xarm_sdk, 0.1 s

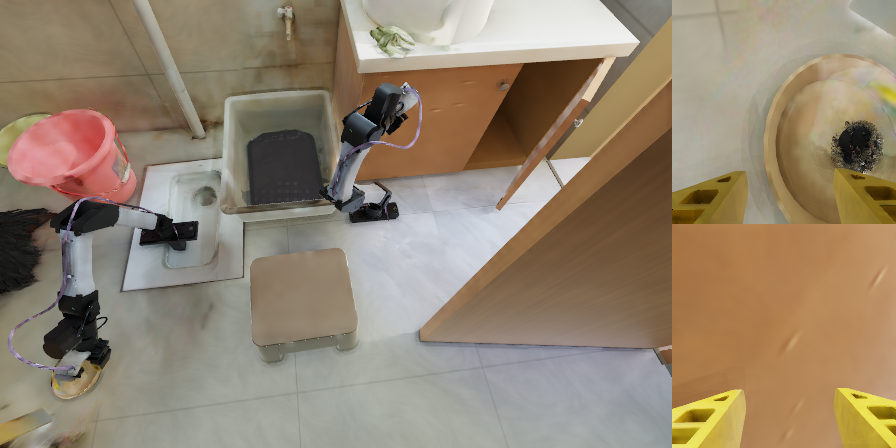R 88 -426 474, 80 -49 -35, -60 -61 -51, 46. L -466 565 55, -51 28 -81, 21 96 20, 45. Camera -695 -140 1164, 50 -8 -86, -12 -99 2
right.set_servo_cartesian([87.9, -425.8, 474.5, -124.8, -51.9, -93.1])
right.set_gripper_position(412)
left.set_servo_cartesian([-466.2, 564.7, 54.6, 165.9, -33.5, 175.5])
left.set_gripper_position(409)

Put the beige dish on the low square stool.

right.set_servo_cartesian([87.9, -425.8, 474.6, -124.7, -51.9, -93.2])
right.set_gripper_position(401)
left.set_servo_cartesian([-467.1, 554.6, 68.8, 162.5, -35.3, 180.1])
left.set_gripper_position(418)
